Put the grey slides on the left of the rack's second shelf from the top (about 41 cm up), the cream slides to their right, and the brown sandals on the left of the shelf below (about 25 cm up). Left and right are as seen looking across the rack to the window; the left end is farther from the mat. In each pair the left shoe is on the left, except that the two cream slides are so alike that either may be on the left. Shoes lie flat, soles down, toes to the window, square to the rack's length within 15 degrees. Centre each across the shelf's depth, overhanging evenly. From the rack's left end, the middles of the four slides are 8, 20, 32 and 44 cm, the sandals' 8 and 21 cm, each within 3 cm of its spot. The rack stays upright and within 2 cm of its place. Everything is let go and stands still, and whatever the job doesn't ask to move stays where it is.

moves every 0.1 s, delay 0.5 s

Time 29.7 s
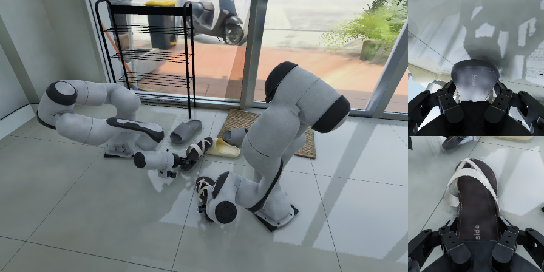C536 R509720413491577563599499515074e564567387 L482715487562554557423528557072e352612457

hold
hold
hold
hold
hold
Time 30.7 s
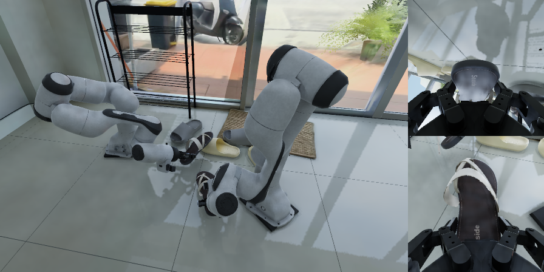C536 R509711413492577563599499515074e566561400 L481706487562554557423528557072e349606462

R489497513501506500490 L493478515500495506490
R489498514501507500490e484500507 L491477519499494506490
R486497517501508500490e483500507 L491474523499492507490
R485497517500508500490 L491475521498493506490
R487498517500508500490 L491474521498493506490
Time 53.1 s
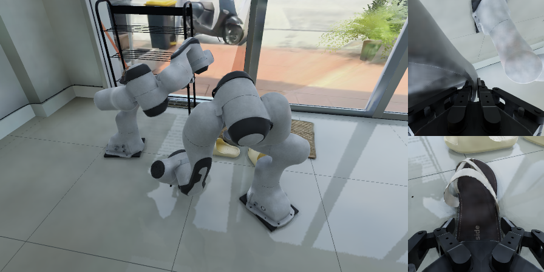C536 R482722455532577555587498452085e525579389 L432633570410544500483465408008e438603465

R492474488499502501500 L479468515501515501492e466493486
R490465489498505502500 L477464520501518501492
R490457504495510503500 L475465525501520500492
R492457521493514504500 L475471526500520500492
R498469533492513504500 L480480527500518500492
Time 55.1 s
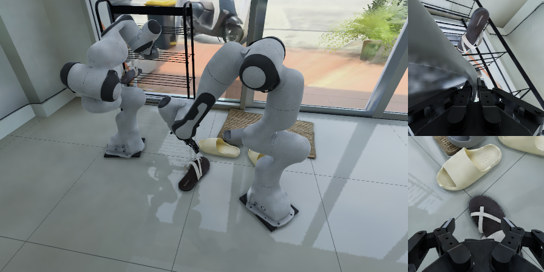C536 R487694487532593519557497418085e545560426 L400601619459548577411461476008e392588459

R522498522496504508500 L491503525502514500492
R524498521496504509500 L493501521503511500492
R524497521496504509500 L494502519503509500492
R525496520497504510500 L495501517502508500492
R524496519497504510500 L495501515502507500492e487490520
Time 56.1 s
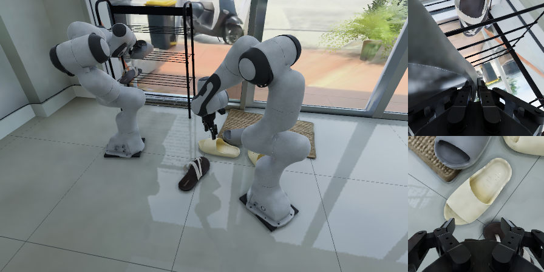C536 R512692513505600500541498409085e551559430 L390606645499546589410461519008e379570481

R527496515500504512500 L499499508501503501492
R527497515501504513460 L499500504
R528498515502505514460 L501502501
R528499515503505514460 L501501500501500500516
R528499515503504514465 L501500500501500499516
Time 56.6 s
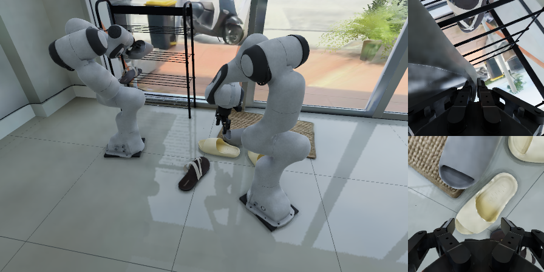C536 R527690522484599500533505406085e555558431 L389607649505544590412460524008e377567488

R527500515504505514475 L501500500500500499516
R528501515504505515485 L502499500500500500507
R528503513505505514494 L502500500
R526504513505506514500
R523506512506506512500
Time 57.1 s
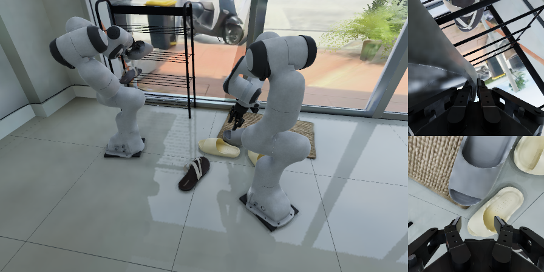C536 R544688531460591508520517404047e562558436 L388608650506543590412460525021e377565490

R520507510506505511500
R516508509505504510500
R514508509505504509500
R512508508505504507500
R510508506504504506500
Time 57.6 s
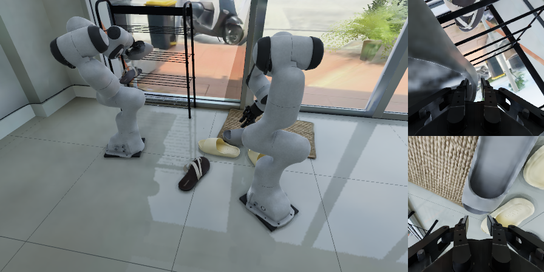C536 R558690537443580521505528404036e569559443 L388608650506543590412460525024e377565490

R505504503502502504500
R504504504502501503500
R504503504503502503500
R504504503503502503500
R505505502502501503500
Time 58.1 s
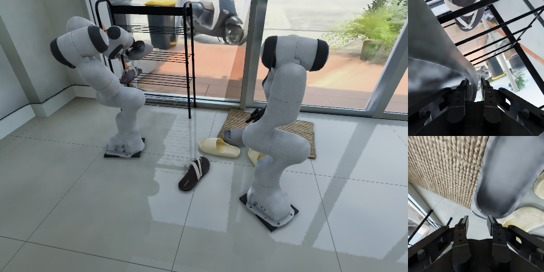C536 R566694540435569532492536407036e576561450 L389608650506543590412460525024e377565490

R504504503502501503500
R503503503502502503500
R504504502502502502500
R503503502502501502500
R502502502
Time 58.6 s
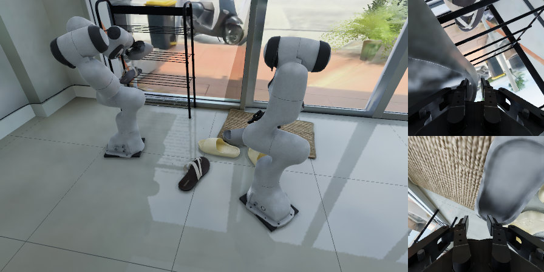C536 R569696541433565536488539409036e579563453 L389608650506543590412460525024e377565490

hold
hold
hold
hold
hold
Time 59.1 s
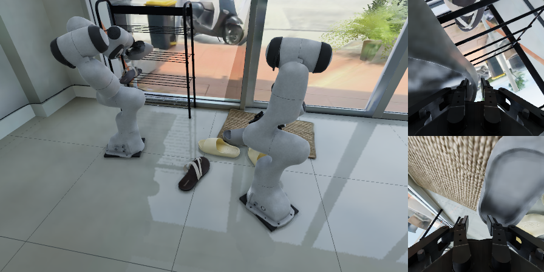C536 R571697542432561540485541410036e582564455 L389608650506543590412460525024e377566489

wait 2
L500495490
L499491481
L498487470
L498487467
L503489467499500499500
L506490467498500498500
L511494467496501498500e474546471
L515495468496501499500e474545476
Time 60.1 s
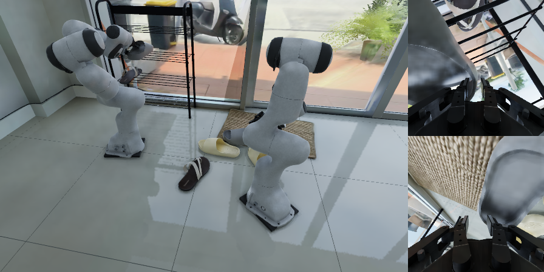C536 R571697543432561540485541410036e582564455 L388604644505542590412459524024e372572481

L520498470495500499500
L522500471495499499500
L523503473495499499500
L524503473495499499500
L526505474494499499500
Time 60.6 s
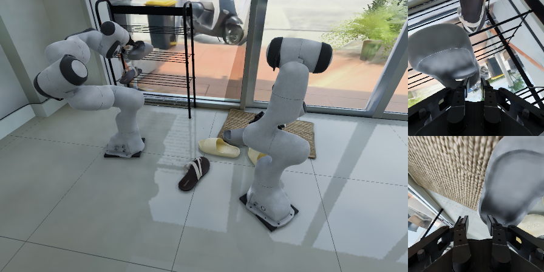C536 R571697543432561540485541410036e582564455 L391598627506545589411462526024e360592464

L527505475495499500500e487515500
L527507476495499500500e487512502
L527508476495499499500
L527508475496499499500
L525508475497498499500
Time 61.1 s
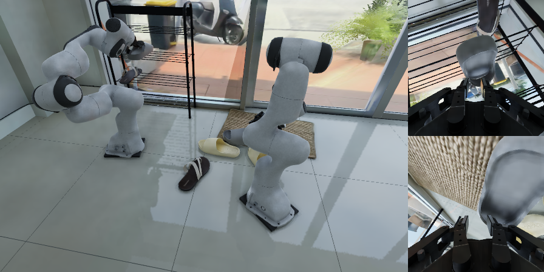C536 R571697543432561540485541410036e582564455 L402599613504552585410465526024e354606459

L525511475496498499500
L525511475496498500500e487503507
L525511475497498500500e484502510
L525511475
L524512475498499499500
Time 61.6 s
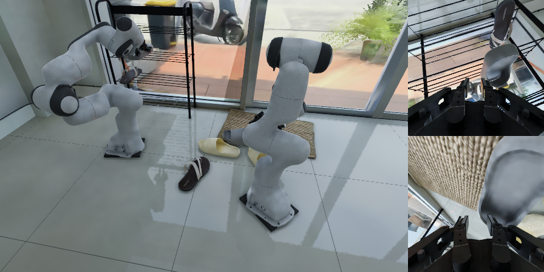C536 R571697543432561540485541410036e582564455 L416602601502558582409467525024e350610459

L522513476498498499500
L522513475498498499500e490498509
L523514474e485495514
L522514472498500499500
L520515472498499499500
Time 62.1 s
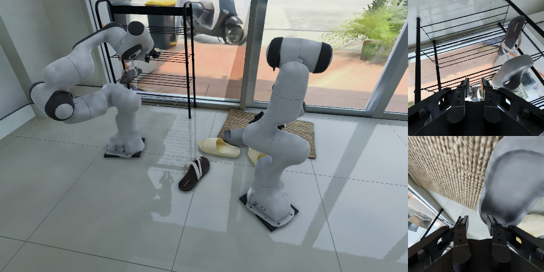C536 R571697543432561540485541410036e582564455 L429608588499561579408469523024e345611463

L518514474499498499500
L520515474e493493510
L519515472499500498500e488492515
L518516470
L515516471499500498500
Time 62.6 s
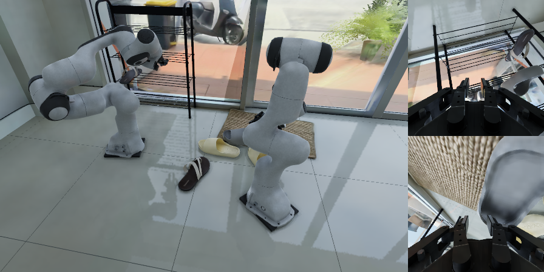C536 R571697543432561540485541410036e582564455 L439614576498562579407471521024e341609467

L515516473500499498500
L515516472500500498500
L515517470500501498500e493493511
L513517470500501498500e493492512
L513518470500501498500
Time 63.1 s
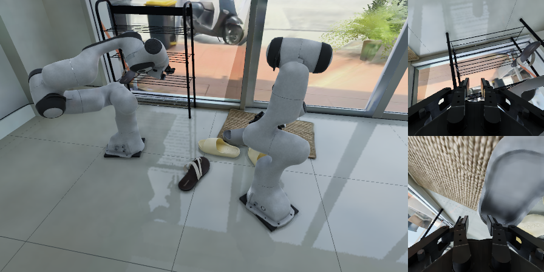C536 R571697543432561540485541410036e582564455 L448622562500562579406474520024e338607471

L512517471500500497500
L512516471
L511517471500501498500
L511518470500501497500
L510518471500502497500
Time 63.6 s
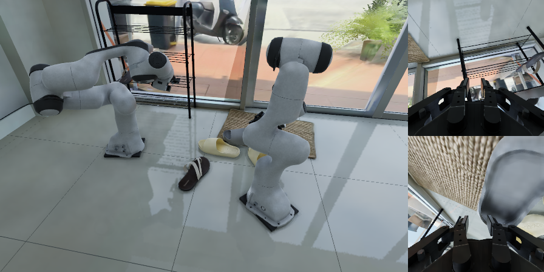C536 R571697543432561540485541410036e582564455 L456630547503561579405478521024e337605473

L510519471500502497500
L511519471500501497500
L510519471500501497500e504493501
L509518471500501497500e504493500
L509518471500502497500
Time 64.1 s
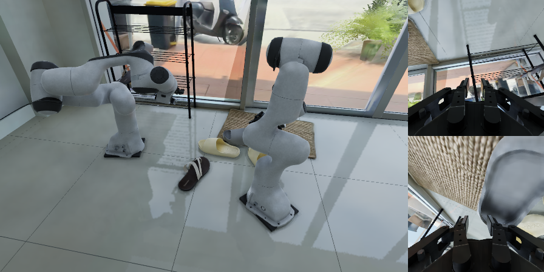C536 R571697543432561540485541410036e582564455 L463640531508559580404483522024e338603474

L508519471500502497500
L508519471500502497500
L508519472500502497500
L509519472500502497500
L508520472500502497500
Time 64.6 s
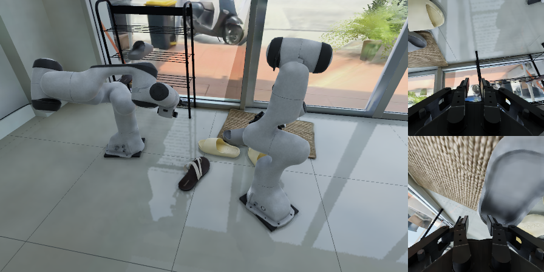C536 R571697543432561540485541410036e582564455 L467648518513558581404488524024e340601473

L508520472500502497500
L508520472500502497500
L507520472500502497500
L507520472500502497500
L507520473500502497500
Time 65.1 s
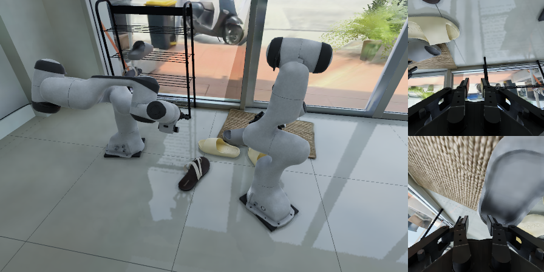C536 R571697543432561540485541410036e582564455 L472658503520556580404494528024e342601470

L507520473499502497500
L508520473499503497500
L507520473500503497512
L507521474500503496512
L508521474500502496509
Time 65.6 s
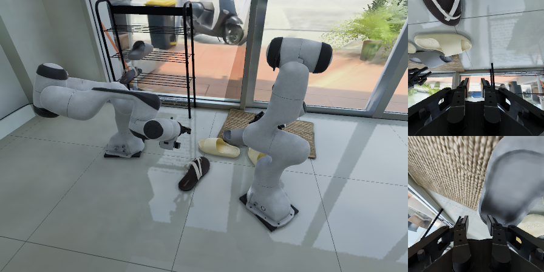C536 R571697543432561540485541410036e582564455 L475669488527554580405500532024e346604466

L508521475500502497500
L508522475500503497500e509511489
L508523475499503497500
L507522477499503497500
L508521477500502497500
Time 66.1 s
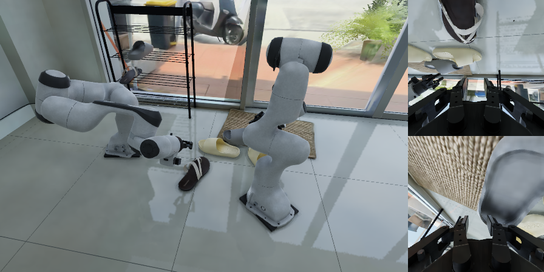C536 R571697543432561540485541410036e582564455 L479680474535553577408507538036e349609461

L508520480500502497500
L507519483500502498500
L506516486500502498500
L505514488500502498500
L504513490
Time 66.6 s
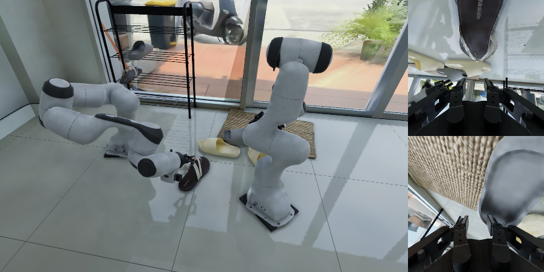C536 R571697543432561540485541410036e582564455 L483691461542551575410512542036e353615455

L504511492499501499500
L503506495
L502505496500501499500
L501506496
L502506496
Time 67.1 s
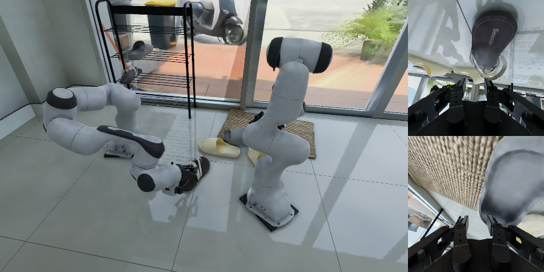C536 R571697543432561540485541410036e582564455 L486701454547550573412516546036e356622452

L502505497
L502504497500501500500
L501504496
L501504497
L502504497500500499500
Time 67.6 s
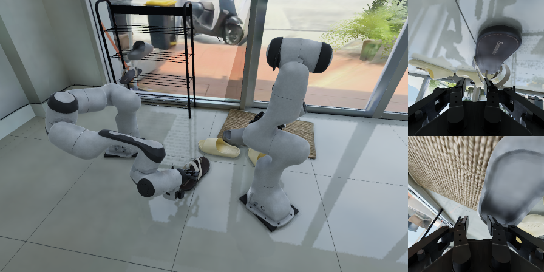C536 R571697543432561540485541410036e582564455 L487704452548549572413517546036e357625451

L501503498
hold
hold
hold
hold
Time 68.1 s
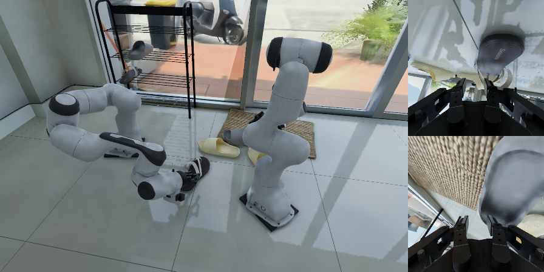C536 R571697543432561540485541410036e582564455 L488706450549549572414518547036e358626450

hold
hold
hold
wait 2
R495507503 L503506504500502500500
R491513505 L505512509500503500500
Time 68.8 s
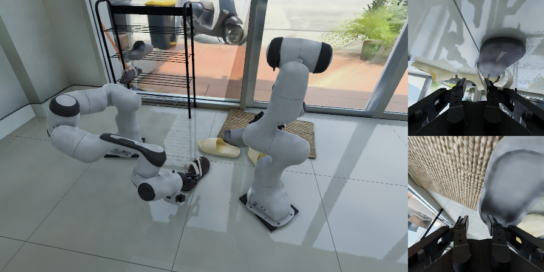C536 R571697543432561540485541410036e582564456 L488706450550549572414518547036e358627450

R488517507 L507516513500503499500
R489515507 L507514513500502500500
R490511507 L508511510
R490510507 L508509510
R490509506 L508508509
R491508506 L506507507
R493506504 L505506506
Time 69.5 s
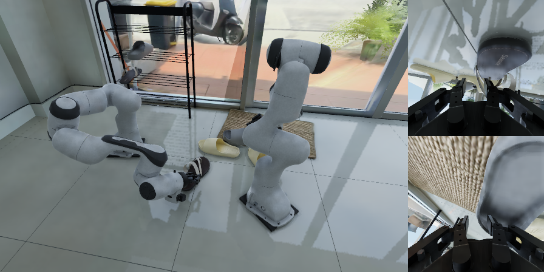C536 R566703545431561540485541410036e584567460 L491711455552548570416518551036e358629449

R494505504 L505505506
R495505503 L504505505
R496505503 L504505504
R498503502500499499464 L502503501499501500464
R499501501500499499464 L501502501499501500464
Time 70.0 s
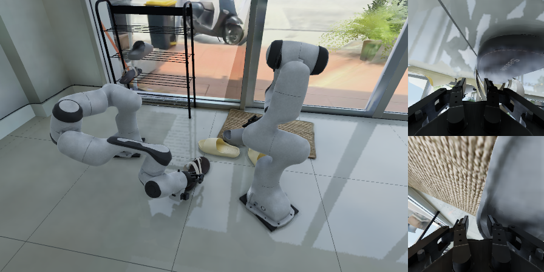C536 R561707548431561540485541410036e585569465 L494714459552549570415518550036e360631448

R500501501500500500468 L500501500500500500467
R500501500500500500478 L499501500500500500477
R500500500500500500488 L499501499500500500486
R500500499500500500490 L500501499500500500494
R500496499500500500491 L500497500500500500495
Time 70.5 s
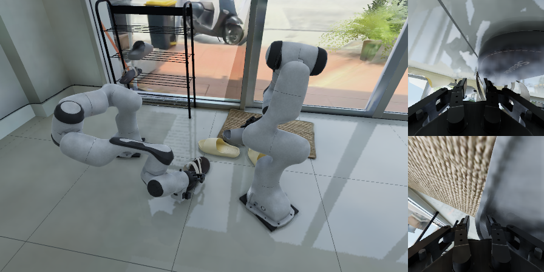C536 R560709549431561539485541410017e585571467 L496716461553549570416518551019e361632448

R500492499500500500491 L500493500500500500495
R500484500 L500485500
R499478501 L499479500
R499474500 L499475501
R500474498 L499475501
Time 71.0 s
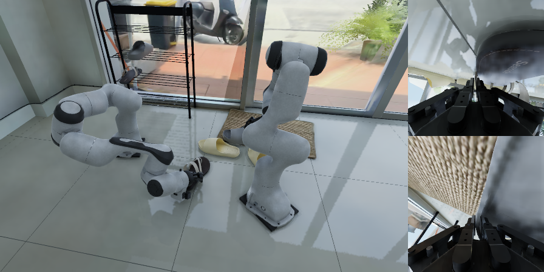C536 R560709549431561539485541410009e585570466 L495716461552549570416518551005e361631448

R500484499 L499484501
R499494499 L499495501
hold
hold
R500497502
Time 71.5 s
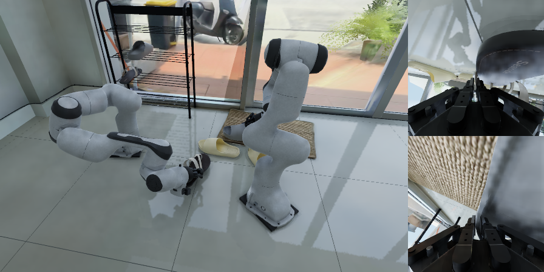C536 R560699549432561539485541410009e582567461 L496706461553549569416518551005e360628449

R500498502
hold
hold
hold
hold
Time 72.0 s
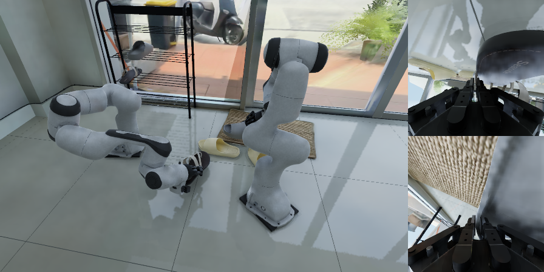C536 R560698549431561539485541410009e580565459 L495705461552549570416518551005e358626450

R489500506 L495491506500499500496
R479500512501502500491 L490483512500497499496
R472501516501503499491 L483475518500496499496
R474503515500503498491 L481473517501497500496
R482502512 L486479514501498500496
R484501512501502500491 L487479514500497500496
R483501512501503500491 L486478517500497500496
R480502511501503499491 L483474519500496500496
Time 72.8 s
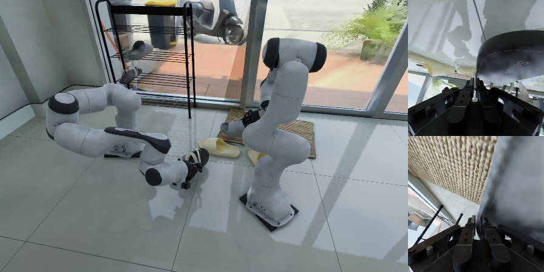C536 R552697553432560541483542411009e579566460 L493699465551548571414519548005e356624451

R478502512 L482474518500497500496
R479501512500503499491 L482474518500497500496
R481502512500503499491 L484475518500497500496
R479502511501503499491 L483476520500497500496
R478501512 L483476519500497500496
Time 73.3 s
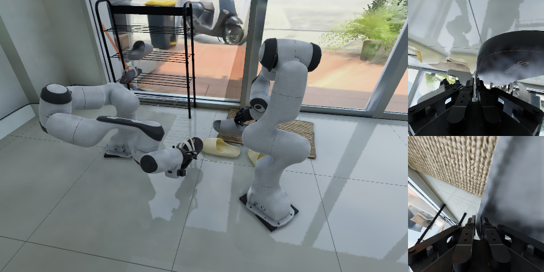C536 R542697559434560545480543412009e577567463 L486687474547547575412520543005e348618458

R480502512501503499491 L484476519499497500496
R480502511500503499491e489505509 L484475519499497500496
R479502510500503499491e488505509 L484475520500497500496
R479502510500503499491 L483476520500497500496
R481502512501503499491 L483476520
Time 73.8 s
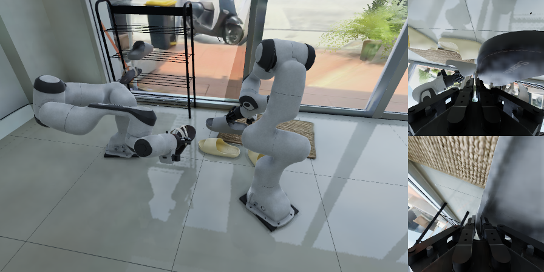C536 R530696565437560549476544414009e573569467 L477672485542547577409521537005e339614467

R480503511501503499491 L483476521499498500496
R479504510 L484476521499497500496
R478504510500502499491 L484477520
R479504511500503500491 L484477520499498500496
R480505510500503499491 L483478521499497500496
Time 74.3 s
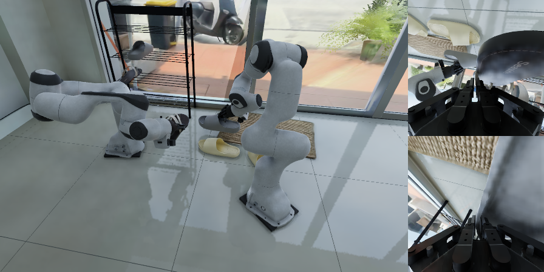C536 R519696571440560552472545415009e569572472 L469659495539548579408522532004e331613477

R480507509 L483477522499497501496
R480508509499502499491 L484477521499498500496
R482509510500503500491 L484478522499498500496
R484510508 L483479523499498500496e489501523
R485510507500501499491 L484479523498498501496e491496523
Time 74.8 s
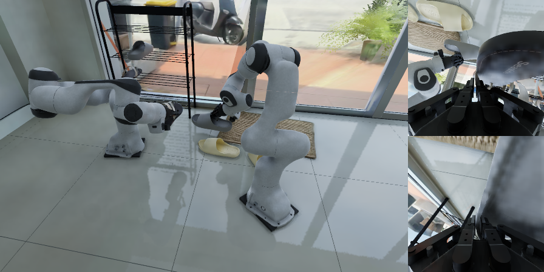C536 R509697575441560555469545417009e566575477 L462649505535549580406523527004e324615485

R487510506e486509507 L486480523498498501496
R488510506499501499491e485509506 L485481524498497501496
R489509504 L485479525499497501496e494502515
R490509504500501499491 L487480525498497501496e495495518
R491511505 L489483525497498501496
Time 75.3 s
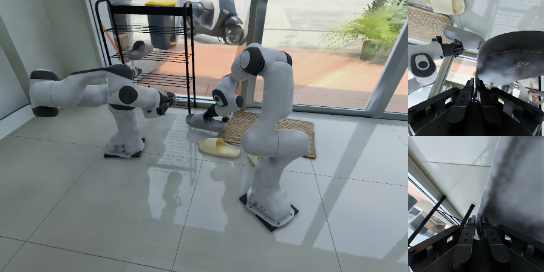C536 R500701579443560556466545418009e561580482 L454637517531551580405524522004e319619494

R489512505 L489484527498497502496
R493508503 L493489518e499494511
R496507503500501499491 L495490519499498501496e500488512
R495507503 L495490523497498501496
R491509503 L493488533497496502496
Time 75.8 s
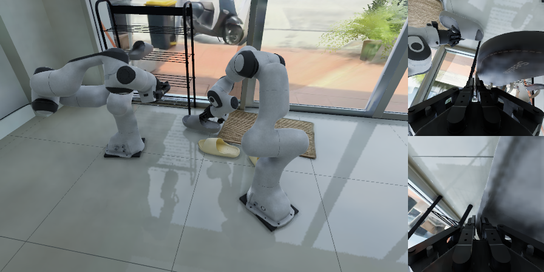C536 R493705582444560557465545418009e556584485 L447626531525555580404523515004e317618502

R491509503499501500491 L496489534498496503496e504488498
R496507503 L500493535498496503496e507481499
R496506502 L502497534497497503496
R497507501 L502500533497497503496
R499508500 L503501535498496503496
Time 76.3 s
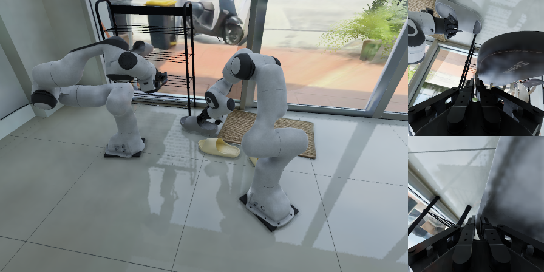C536 R489708583444560557464545418009e554587487 L444620545519558580403521508004e317614505

R501507500500500499515 L505504535498497503496e514475492
R500504500500500499515 L505507534498497503496e515473498
R500503500500500499515 L505509532498498503496
R500503499500500499506 L504510533498497502496
R507497493 L504512533498497502496
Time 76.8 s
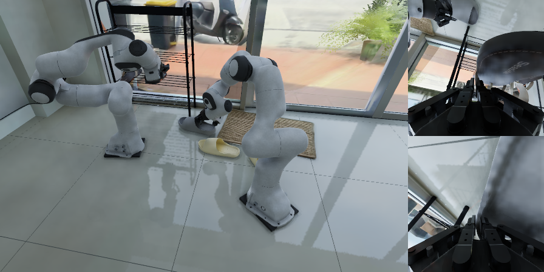C536 R488710584445560557463544418009e552590489 L444619561511562578401517501004e321606502

R512490487 L503513533498497502496
R519481480 L503513529
R520478478 L502513527499499500496e514481505
R515485483 L501509518e508487507
R514486484501498499500e503482481 L501510517499499501496
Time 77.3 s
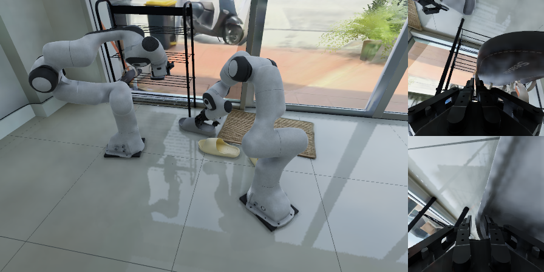C536 R489710583445561558464545418025e553587486 L446625580502565576401511493004e329593499

R517484483502497498500e503480477 L500509518
R520480480502497498500 L500511521
R521479481503496497500 L499511521
R522481483503496497500 L498512520
R522482483502496497500 L497512520
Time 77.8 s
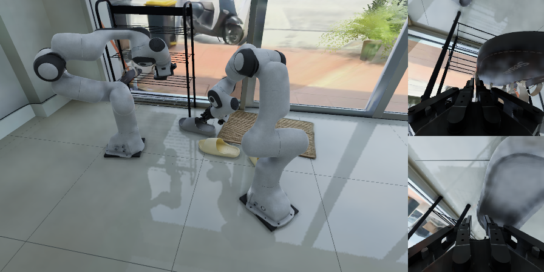C536 R497701575446561558465546419025e557578478 L447631591500566575401510491004e336585498

R522481483502495497500 L497511521e509489508
R521480483502495497500 L496510521e508490509
R522481484502496498500 L496509520501501499496
R522480484501496498500 L495508520502502499496
R522480484500495498500 L492508522503502500496
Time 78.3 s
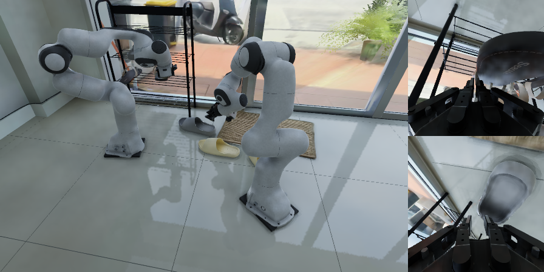C536 R509689565445561558474553419025e560567463 L445637603499567575401510491004e342579499

R522480485500495498500 L492509521502502500496
R522480484500495498500 L492508519502503500496
R522480484500495499500 L490506520503504499496
R521480485500495499500 L488505520503504499496
R522480484499495499500 L487506518503504499496
